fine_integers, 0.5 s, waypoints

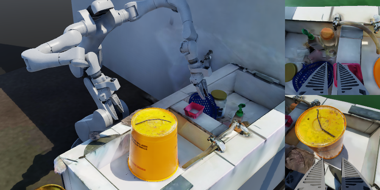R 453 -241 181, 38 22 -90, 41 -91 -4, 55. L 610 307 126, 33 18 -93, 17 -98 -13, 27. Camera 1535 -1038 1218, -61 55 -56, 67 74 0
45314,-24104,18099,-28693,-6038,-6510,5466,60961,30664,12568,-29279,-2095,-5273,2704

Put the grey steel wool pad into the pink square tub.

41116,-27975,12038,-29599,-4542,-6806,6697,61328,35075,13507,-29447,-2083,-5933,2842
